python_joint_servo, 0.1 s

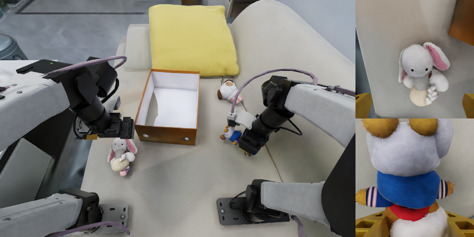R joints -13 75 44 -57 -7 -66, 200 -256 58, 6 11 -99, 80 -60 -2, 45. L joints -17 70 54 -68 -2 -15, 202 178 126, 12 1 -99, -2 -100 -1, 87. Camera -52 -1 559, 58 -4 -82, -5 -100 1
right.servo_j([-0.233, 1.312, 0.764, -0.996, -0.115, -1.159])
right.gripper.move(0.045)
left.servo_j([-0.291, 1.217, 0.949, -1.193, -0.036, -0.256])
left.gripper.move(0.087)

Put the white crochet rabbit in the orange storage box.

right.servo_j([-0.234, 1.310, 0.776, -1.004, -0.113, -1.156])
right.gripper.move(0.040)
